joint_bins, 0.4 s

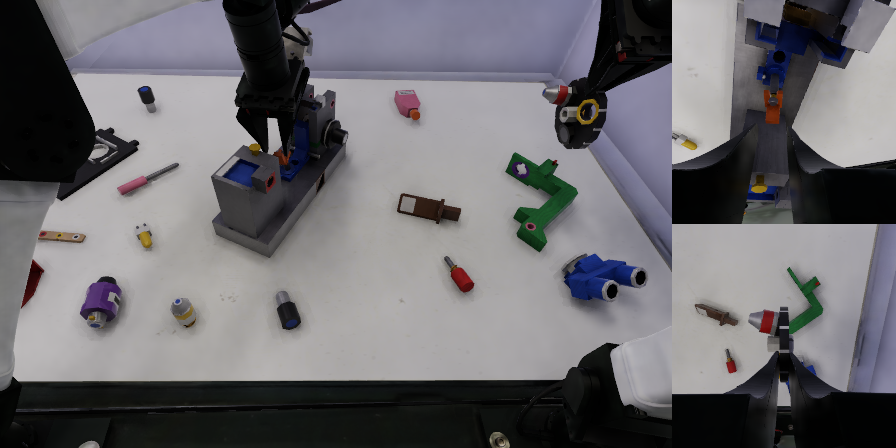R joints -11 86 94 -64 -6 -10, 339 -359 248, 56 0 -83, 2 -100 1, 9. L joints -34 131 130 -75 -1 -21, 384 40 118, 21 -10 -97, -23 -97 6, 29. Camera -85 -25 483, 64 -4 -76, -3 -100 3

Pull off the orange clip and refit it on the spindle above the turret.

128 128 128 128 128 128 0 128 129 123 133 128 128 83
